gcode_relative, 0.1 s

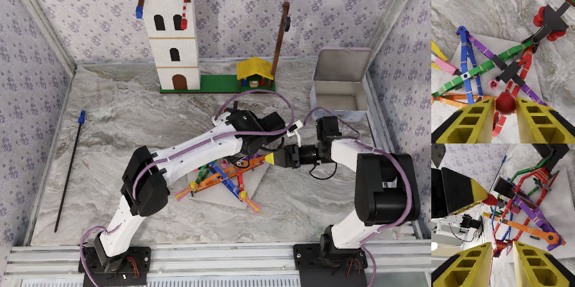R 265 -148 110, 8 95 -29, 49 -29 -82, 23. L 284 -37 138, 41 16 -89, 51 -85 8, 22. Camera -152 2 953, 49 1 -87, -1 -100 -2

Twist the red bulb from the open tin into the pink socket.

T1 G91 G1 X0.0 Y0.0 Z0.0 A0.0 B0.0 C0.0 S22.9
T2 G91 G1 X0.2 Y-0.3 Z-2.4 A0.0 B0.0 C0.0 S0.0
